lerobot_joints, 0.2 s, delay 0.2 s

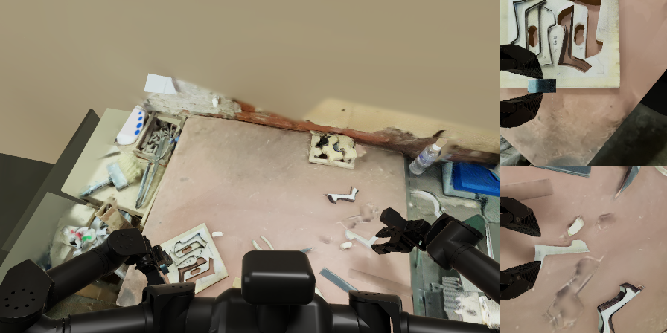R joints -21 -118 46 -127 -58 22 33, 301 -404 73, 17 29 -94, 86 -52 -1, 39. L joints -25 129 -54 -145 -22 -20 -40, 179 379 62, 2 1 -100, -50 86 0, 23. Camera -22 36 1176, 49 3 -87, 4 -100 -1
{"right_j1.pos": -20.9, "right_j2.pos": -117.6, "right_j3.pos": 45.7, "right_j4.pos": -126.9, "right_j5.pos": -58.2, "right_j6.pos": 21.6, "right_j7.pos": 33.4, "right_grip.pos": 42, "left_j1.pos": -24.6, "left_j2.pos": 129.2, "left_j3.pos": -54.1, "left_j4.pos": -145.0, "left_j5.pos": -22.4, "left_j6.pos": -19.7, "left_j7.pos": -40.1, "left_grip.pos": 24}

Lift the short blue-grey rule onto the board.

{"right_j1.pos": -20.9, "right_j2.pos": -117.6, "right_j3.pos": 45.7, "right_j4.pos": -126.9, "right_j5.pos": -58.2, "right_j6.pos": 21.6, "right_j7.pos": 33.4, "right_grip.pos": 42, "left_j1.pos": -22.6, "left_j2.pos": 125.9, "left_j3.pos": -56.2, "left_j4.pos": -144.9, "left_j5.pos": -25.3, "left_j6.pos": -15.8, "left_j7.pos": -40.4, "left_grip.pos": 0}
